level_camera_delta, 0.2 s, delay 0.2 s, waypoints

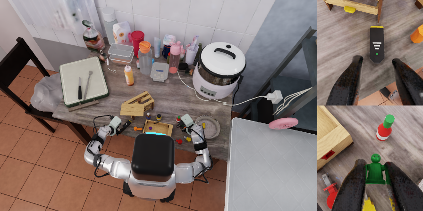R 179 1118 504, -34 77 54, 83 -3 56, 23. L -218 1153 516, 48 69 54, 75 1 -67, 39. Camera 1191, 2 86 51, 100 -2 0

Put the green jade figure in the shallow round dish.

R600510500502538500490 L501500501501501500501
